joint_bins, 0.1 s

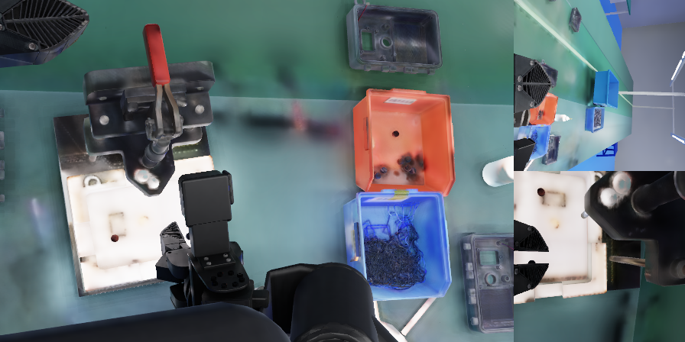R joints 26 -38 23 -140 -73 51 -68, 222 -163 54, 43 -1 -90, 12 -99 6, 16. L joints -7 40 -11 -143 41 46 -37, 347 -16 380, 22 -95 -21, -97 -23 0, 0. Camera 147 -3 866, 17 -29 -94, -6 -96 28

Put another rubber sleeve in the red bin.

129 129 128 128 129 127 128 0 128 128 128 128 128 128 128 0
